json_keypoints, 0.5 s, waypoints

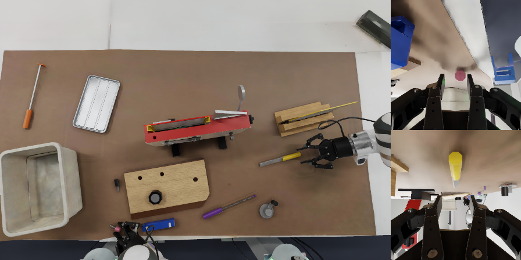R 456 -427 69, -21 85 -48, -97 -24 0, 47. L 173 298 22, 29 71 -64, -93 38 -1, 38. Camera 451 16 885, 13 -3 -99, -1 -100 3
{"right": {"points": [481.4, -528.9, 126.2, 488.8, -418.6, 68.6, 423.5, -434.7, 68.6]}, "left": {"points": [137.7, 213.0, 98.8, 146.2, 308.7, 21.5, 199.7, 286.9, 21.9]}}

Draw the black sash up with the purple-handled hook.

{"right": {"points": [433.0, -492.8, 145.9, 381.6, -398.0, 83.3, 335.8, -447.7, 82.2]}, "left": {"points": [171.8, 210.4, 178.5, 171.5, 293.9, 87.4, 228.3, 285.4, 98.3]}}
